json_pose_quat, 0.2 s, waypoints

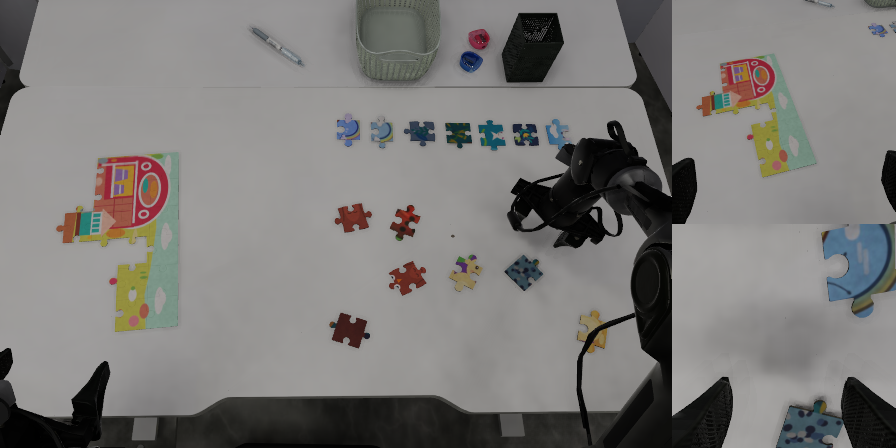R 383 -333 49, 6 0 -100, -57 -82 -3, 59. L 101 297 246, 84 -6 -53, -9 -100 -2, 100. Camera -5 0 863, 42 0 -91, 3 -100 2
{"right": {"position": [0.383, -0.333, 0.049], "rotation": [0.010, -0.953, 0.301, -0.027], "gripper": 0.059}, "left": {"position": [0.101, 0.297, 0.246], "rotation": [0.013, 0.874, -0.043, 0.484], "gripper": 0.100}}

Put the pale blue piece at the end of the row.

{"right": {"position": [0.334, -0.317, 0.048], "rotation": [0.002, -0.920, 0.393, -0.011], "gripper": 0.060}}
